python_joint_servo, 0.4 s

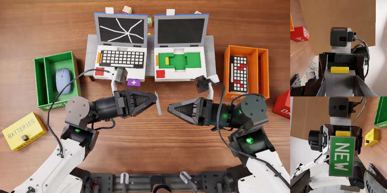R joints 16 49 23 25 -65 76, 188 -37 287, 16 99 -1, 21 -4 -98, 62. L joints -20 63 21 50 59 -89, 217 16 283, 18 -98 8, -16 5 99, 33. Camera 24 27 902, 31 1 -95, -2 -100 -2
right.servo_j([0.275, 0.855, 0.400, 0.431, -1.136, 1.334])
right.gripper.move(0.062)
left.servo_j([-0.355, 1.104, 0.364, 0.874, 1.029, -1.547])
left.gripper.move(0.033)

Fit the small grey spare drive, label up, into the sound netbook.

right.servo_j([0.351, 0.909, 0.401, 0.482, -1.032, 1.374])
left.gripper.move(0.000)
